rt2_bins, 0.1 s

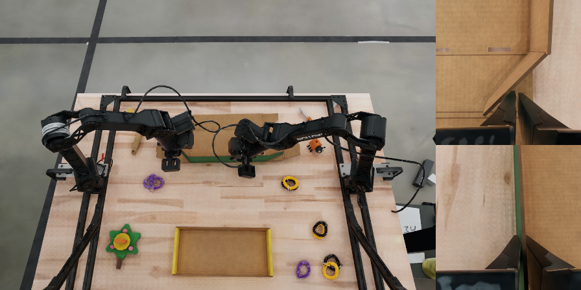R 97 -35 44, 0 59 -81, 100 2 1, 2. L 112 167 53, 0 -17 -99, -100 -3 0, 1. Camera -301 6 1047, 41 1 -91, 0 -100 -1

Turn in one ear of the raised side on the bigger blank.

0 128 128 128 128 128 128 253 131 124 128 128 128 128 251
